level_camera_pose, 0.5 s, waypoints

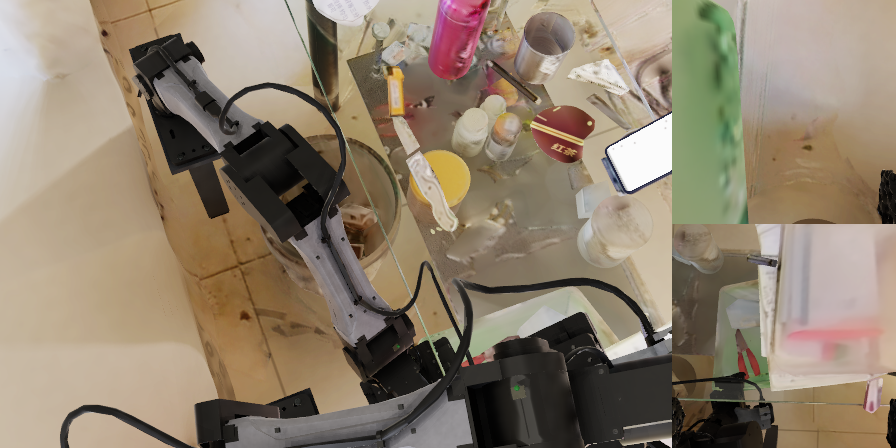R 240 776 101, 45 87 19, 37 1 -93, 94. L 133 1228 173, 41 91 -4, -83 36 -43, 94. Camera 1247, 0 94 33, 100 0 0
R560694275545587519537501407094 L533807293541591496417536457094

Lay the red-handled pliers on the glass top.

L527806294519598494414514452094
